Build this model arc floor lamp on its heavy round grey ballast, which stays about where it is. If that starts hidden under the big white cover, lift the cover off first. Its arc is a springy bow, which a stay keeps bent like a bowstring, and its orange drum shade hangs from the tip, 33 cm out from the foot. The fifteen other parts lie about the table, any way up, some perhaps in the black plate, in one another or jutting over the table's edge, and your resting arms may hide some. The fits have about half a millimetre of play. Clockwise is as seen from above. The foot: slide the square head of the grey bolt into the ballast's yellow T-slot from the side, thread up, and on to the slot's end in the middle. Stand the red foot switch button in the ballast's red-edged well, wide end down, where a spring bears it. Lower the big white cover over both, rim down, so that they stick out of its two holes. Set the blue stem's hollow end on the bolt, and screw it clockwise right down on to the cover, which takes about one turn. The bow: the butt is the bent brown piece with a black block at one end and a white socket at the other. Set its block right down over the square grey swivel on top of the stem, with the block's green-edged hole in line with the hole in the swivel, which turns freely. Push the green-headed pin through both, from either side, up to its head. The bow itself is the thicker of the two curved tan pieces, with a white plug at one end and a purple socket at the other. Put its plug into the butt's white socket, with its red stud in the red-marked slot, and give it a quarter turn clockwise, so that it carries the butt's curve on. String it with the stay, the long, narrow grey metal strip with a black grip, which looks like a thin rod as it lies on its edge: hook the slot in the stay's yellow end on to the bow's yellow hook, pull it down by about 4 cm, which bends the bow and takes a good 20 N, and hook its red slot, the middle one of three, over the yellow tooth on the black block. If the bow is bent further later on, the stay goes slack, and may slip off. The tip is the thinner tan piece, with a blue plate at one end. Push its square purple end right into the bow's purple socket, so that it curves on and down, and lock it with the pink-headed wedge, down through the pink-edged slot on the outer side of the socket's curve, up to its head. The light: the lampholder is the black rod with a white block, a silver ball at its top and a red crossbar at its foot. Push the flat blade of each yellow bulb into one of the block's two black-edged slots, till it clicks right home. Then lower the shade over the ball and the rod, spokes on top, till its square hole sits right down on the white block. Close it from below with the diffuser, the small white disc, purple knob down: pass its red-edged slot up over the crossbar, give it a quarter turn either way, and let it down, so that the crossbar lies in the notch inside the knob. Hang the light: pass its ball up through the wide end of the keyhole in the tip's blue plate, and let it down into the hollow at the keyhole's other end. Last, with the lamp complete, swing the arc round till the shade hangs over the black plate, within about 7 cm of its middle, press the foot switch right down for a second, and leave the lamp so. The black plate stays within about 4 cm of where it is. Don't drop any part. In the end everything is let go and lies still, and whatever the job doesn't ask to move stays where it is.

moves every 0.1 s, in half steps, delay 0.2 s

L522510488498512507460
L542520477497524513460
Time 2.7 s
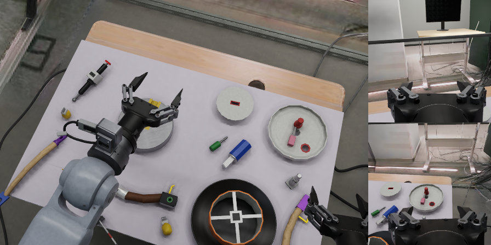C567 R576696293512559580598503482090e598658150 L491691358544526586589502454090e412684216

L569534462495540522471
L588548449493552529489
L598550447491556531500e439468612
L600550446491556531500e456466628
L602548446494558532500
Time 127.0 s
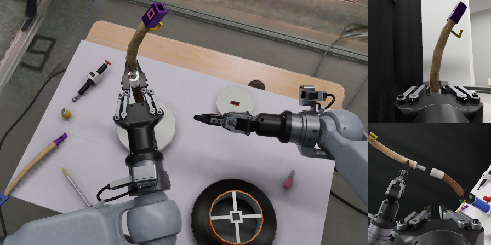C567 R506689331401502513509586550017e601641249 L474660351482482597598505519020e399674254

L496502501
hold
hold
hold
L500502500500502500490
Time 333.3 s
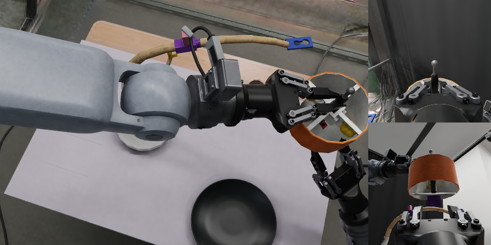C567 R564669316451439562580497560051e579685186 L564636316596525513510510401015e411575302

R482482517e468514512
R491482513
R496488509
R496490507
R495494503500500500460
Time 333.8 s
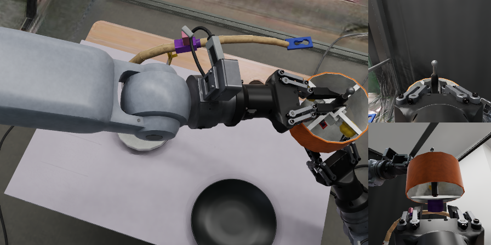C567 R560665320450439561579496561051e576686190 L564636316596525513510510401015e411575302

R496498501500500500460e484506504
R496498501500500502460e484506504
R500500500500500502469
R500502498500500500469
R500502498500500500469
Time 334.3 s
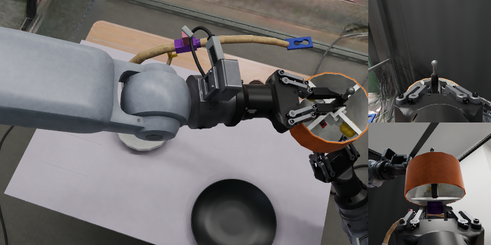C567 R559664321450439561579496561032e575687190 L564636315596526513510510401015e411575302

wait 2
R500502498492500492490
R501502498482502484490
R501500496476500479490
R501500496477500481490
R501500496479502481490e531478459
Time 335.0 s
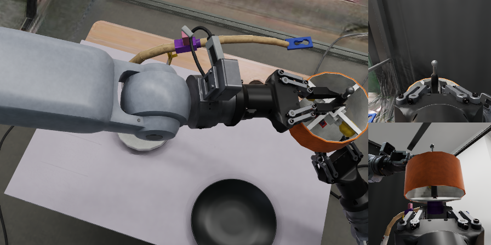C567 R560664321445451568579496561032e579684185 L564636316596526513511510401015e411575302

R501500494479502481490e532476461
R501500494479500481490
R501500494478500479490
R500502498486500487490
R500500498
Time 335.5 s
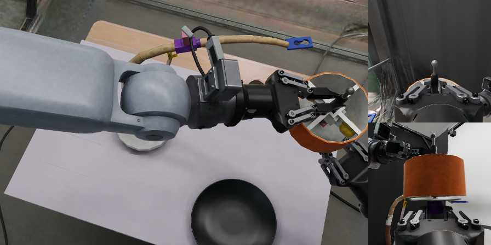C567 R561665320439476576579494561032e588678176 L564636316596526513510510401015e411575302

R498508500
R500512500
R500510500
R500508500
R500508502
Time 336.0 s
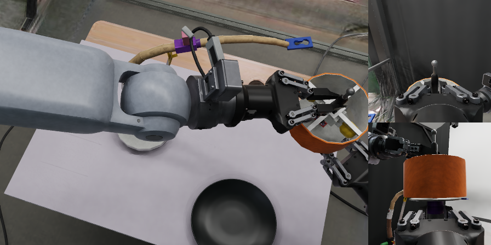C567 R561665320439478576579494562032e591676175 L564636315596526512510510401015e411575302

R500508502
R500508502
R500508500
R500508500
R500506500
R500506500
R500506500
R500506500
R500506500
R500506500
R496510501498496500490
R494512501498492500490
R498510500498500500490
R501508498498506500490 L502496500
R503508495498508500490 L501496498
R503508495498510500490 L502494500
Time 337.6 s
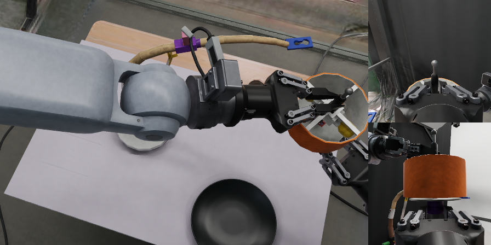C567 R560666320439478576578494562032e591676175 L564637316596526513510510401015e411575302

R501506498498502500490 L502494500
R498506500500494500490 L502496500
R500504502 L500494502
R500502500 L502494501
L502496500
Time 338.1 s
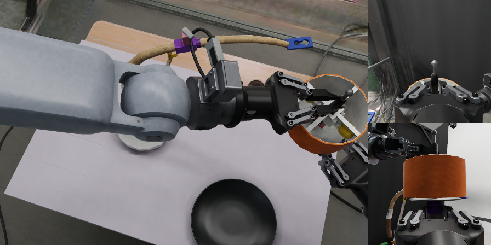C567 R560666320439477576579494561032e590677174 L564637315596526513510509401015e411575302

L502496500
L502496501
L502496501
L500496502
L500496502
L500496500
L500496500
L500496500
L500496502
L500496500
L500496500
L500496500
R500500500 L502496501
R500498500 L502496501
R500498500498500500515
R501498498498500500515
R500500498500500500512
R500490500 L494516501
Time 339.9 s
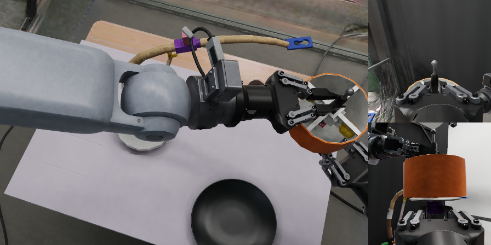C567 R560667319439479577579496561042e590676174 L565634315596524512510510401015e411575302

R500488500 L494516499
R500488500 L496510499
R500488500 L498510499
R500490502 L498510499
R500490502 L498510499
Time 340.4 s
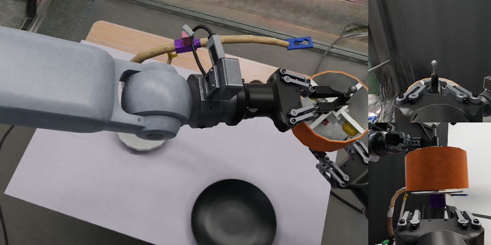C567 R560667319439479577579496561045e590676174 L564635316596525513510510401015e411575302

R500490500 L498510499
R500488500 L498510499
R500490500 L498508499
R500490500 L498504499
R500490500
R500490500
R500490500
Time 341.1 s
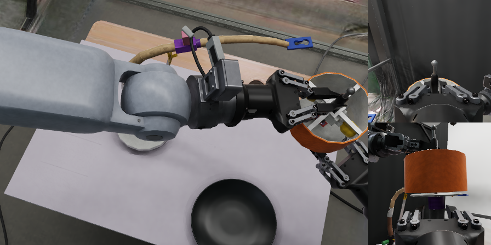C567 R560667319439479577579496561045e590676174 L564636315596525513510510401015e411575302

R500492500
R500494502
R500496502
hold
hold
hold
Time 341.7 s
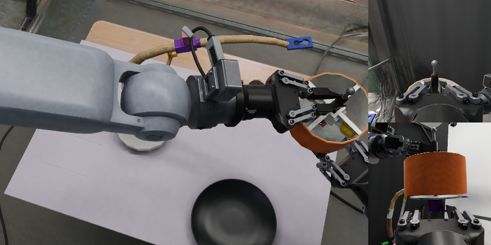C567 R560666319439478577579495561045e590676173 L564636315596526513510510401015e411575302

R508502490
R516504480
R535516456
R549522440
R570520443495500495500
R585510452490498492500
R590482505485494487500 L500502502
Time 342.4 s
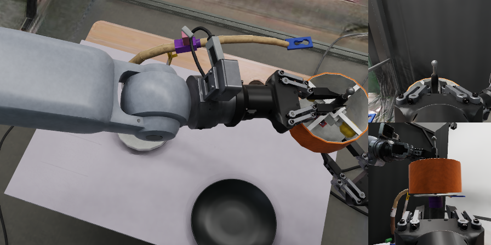C567 R570668309438479576578495562045e594671169 L564636315596526513510510401015e411575302

R582466550481492482500 L501504504500498500490
R581440579482492478500 L500532533498478500490
R581440587478490477500 L498558558498460499490
R573446577481492480500 L499576554494456499490
R561454565486496485500 L499576554494456499490
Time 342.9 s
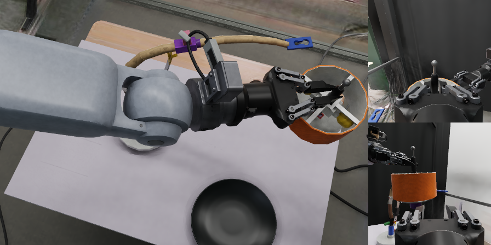C567 R590659319431502572572494569045e609660179 L563641324593525528526510404015e415578305

R531480535492498492500 L502576557494456499490
R513494511e517474510 L502576565496454499490
R502508500e513480495 L502578567496452499490
R502506500 L502578567494452499490
L503576569496452499490
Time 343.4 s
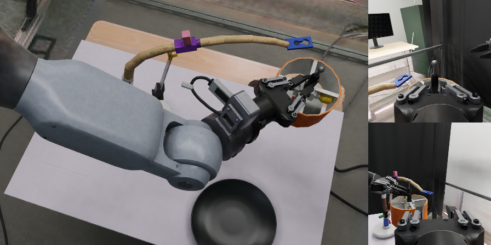C567 R598653327430511570570494571045e617652192 L562660342572526564565506424015e434590312

L503574571498450499490
L502558559496458499490
L504540550496466499490e554562495
Re509484496 L502512543500474498490e534542496
Re511482495 L503498528500480498490
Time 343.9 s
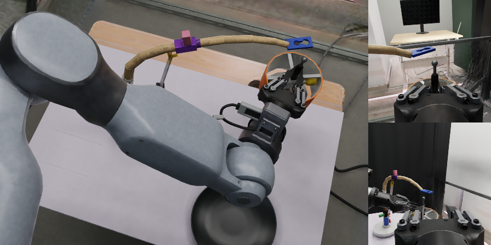C567 R598653327430512570570494571045e618651192 L561676358542529586589504455015e454604314

L503494514500490498490
L505496503
hold
hold
hold
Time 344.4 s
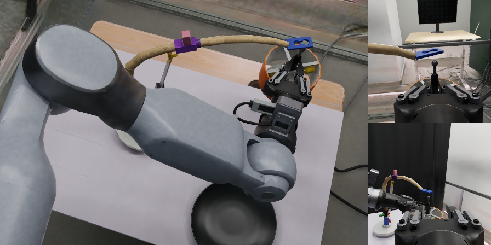C567 R598653327430512570570494571045e619649191 L561676362535529589593503463015e459608313

L502494500
L500486500
L500480500501500498490
L498478500
L500484500
L500486502
L500488500
L500488500
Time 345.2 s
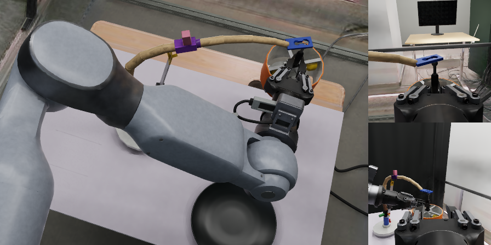C567 R598653327430512570570494571045e619649191 L561672362535528589593502463015e458607313

L500484500
L499482502
L499480502
L498482500
L500488500
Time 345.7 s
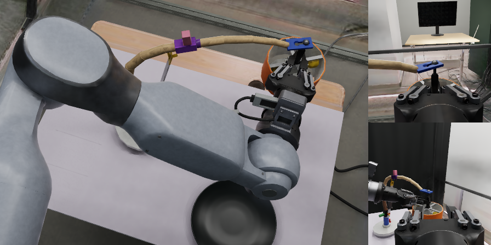C567 R598653327430512570570494571045e619649191 L561669362535528589593502463015e457605314

L500494500
hold
hold
L500498500502498500490
hold
L495500497
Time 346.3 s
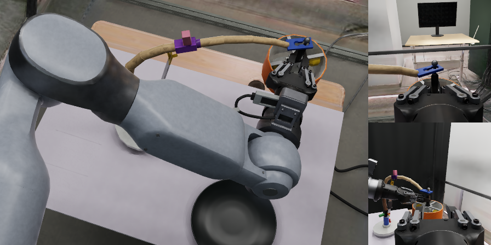C567 R598653327430512570570494571045e619649191 L560667362535527590593502464015e456604314

L483502498
L477502498
L477500498
L487506499
L496512499
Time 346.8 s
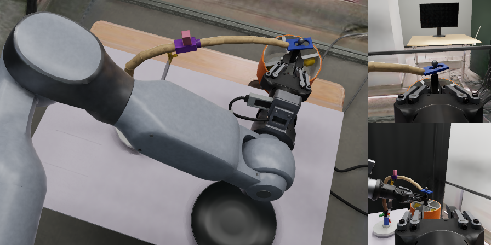C567 R598653327430512570570494571045e619649191 L557667361535527590593502464015e455604314

L500514500
L500516500
L500510500
L500506500
hold
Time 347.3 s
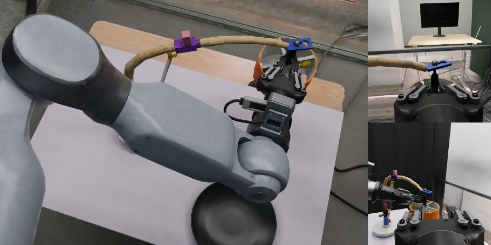C567 R598653327430512570570494571045e619649191 L556670361535527590593502464015e454605314

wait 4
L502506500
L502510500
L500510500500502500520
L500506500500502500520
L498502500500500500517
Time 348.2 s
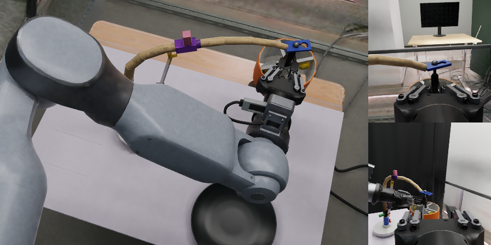C567 R598653327430512570570494571045e619649191 L557671361535527590593502463016e455606314

L498502499500500500505
L493500489496500501500
L489498480495498503500
L482488461491498504500
L480482445487500505500
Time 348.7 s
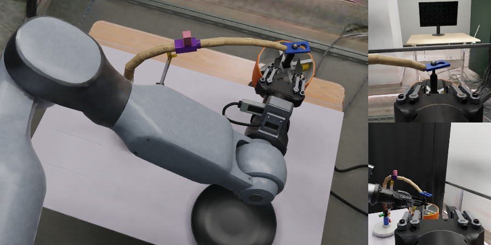C567 R598653327430512570570494571045e619649191 L556671359534528589593502463033e453605314

L475474434487506507517
L473470431488510509517
L470466446493518514512
L474460461498526517500
L468454487498538525500e403406481
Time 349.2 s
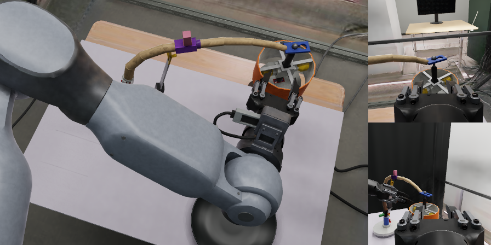C567 R598653327430512570570494571045e619649191 L550666345538540584590506457049e444595313

L467448502497550532500e378390464
L455428528499544531500
L453424534497540532500
L455426542495534528500
L451428553494526524500
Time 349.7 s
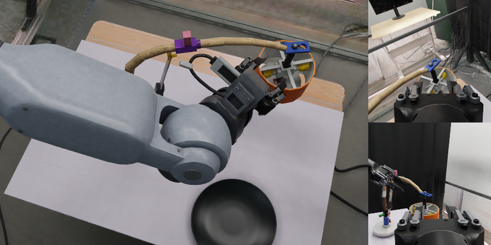C567 R598653327430512570570494571045e619649191 L542654344555556562560525424050e420575305

L453448545494526524500
L454464538492524525500
L453484528492526525500e499440463
L454490524493528522500e512434464
L447500519496526524500
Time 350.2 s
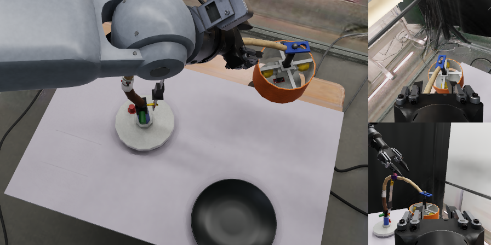C567 R598653327430512570570494571045e619649191 L532644351555573541530528409050e407564295

L446504515495526520500
L459506510495520514500
L472504511496512509500e526458481
L486502503497506505500e527460483
L489498507
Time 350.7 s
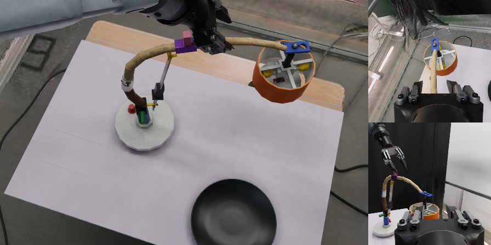C567 R598653327430512570570494571045e619649191 L522646352551583525504526404050e409555290

hold
hold
hold
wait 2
L511516503502500500486
L520530507501500498486
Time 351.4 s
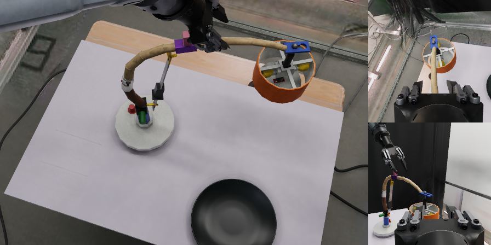C567 R598653327430512570570494571045e619649191 L521645353549583525504527404050e412551289

L524538504500500498490
L523534509e540494513
L520528507e543486508
L509526510
L504516509
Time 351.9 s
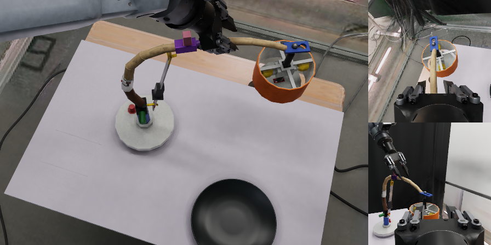C567 R598653327430512570570494571045e619649191 L526653355551582525504527404037e417552292

L505514505
L505508503500500502464
L504504501500500502464e516490498
L502500500500500500476e512490497
L499500502500500500486
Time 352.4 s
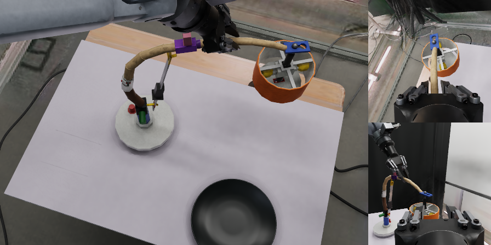C567 R598653327430512570570494571045e619649191 L527655356550583526504527404015e421551293

L500500500500500500486
L500500500500500500486
hold
L502500483500510500490
L503500464500520500490
L500500457500524500490
